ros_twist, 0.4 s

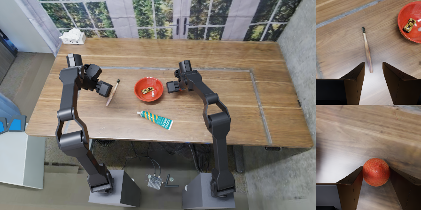R 539 -98 26, 46 13 -88, 27 -96 0, 36. L 433 309 167, 45 -21 -87, -43 -90 0, 28. Camera -96 2 934, 49 3 -87, 3 -100 -1

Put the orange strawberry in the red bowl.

right_twist: {linear: {x: -0.025, y: -0.003, z: 0.143}, angular: {x: 0.02, y: 0.02, z: 0.15}}
right_gripper: {position: 0.000}
left_twist: {linear: {x: 0.000, y: 0.000, z: 0.000}, angular: {x: 0.00, y: 0.00, z: 0.00}}
left_gripper: {position: 0.029}
